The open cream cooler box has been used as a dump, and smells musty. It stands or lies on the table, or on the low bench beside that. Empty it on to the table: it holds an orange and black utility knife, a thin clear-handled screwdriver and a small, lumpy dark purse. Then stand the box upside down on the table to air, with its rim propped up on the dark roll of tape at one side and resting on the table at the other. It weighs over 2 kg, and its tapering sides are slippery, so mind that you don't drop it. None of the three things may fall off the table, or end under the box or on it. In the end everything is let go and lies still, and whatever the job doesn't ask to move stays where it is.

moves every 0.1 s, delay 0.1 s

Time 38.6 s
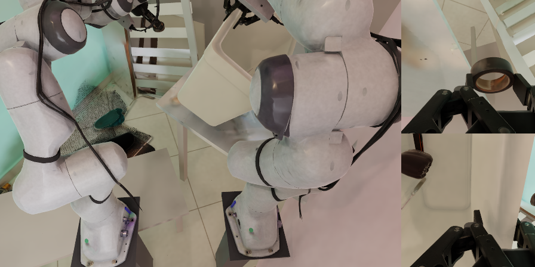C555 R531625447465590527417457536035e548566309 L461669511544582536437500578053e414591373

R539510481502520493490
R544510479502521493490
R549511478501523492490
R543509480501520492490
R547510479501522492490
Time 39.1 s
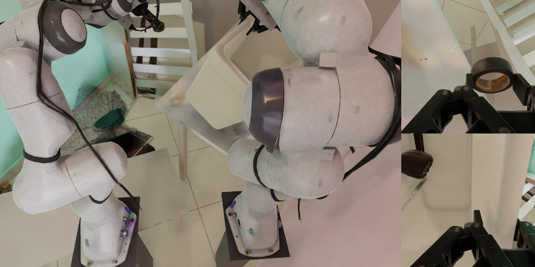C555 R546628443475591533429460557035e544567302 L461669511545582536437500578053e414591373

R549510478502523492490
R542509480502520492490
R542511480502519491490
R542512480501519491490
R535516484501517491490
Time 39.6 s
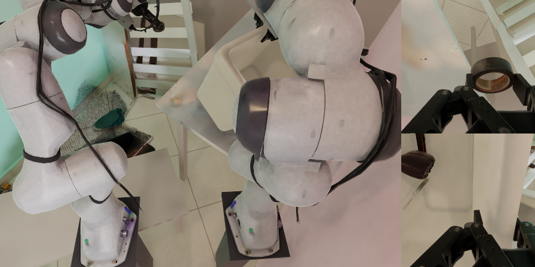C555 R559632439484592536443462573035e541569299 L461669511545582536437500578053e414591373

R528520487501513491490
R517523493500508491490
R508524497499505490490
R500523506497503489490 L510507501
R496523515494502488490 L521513501
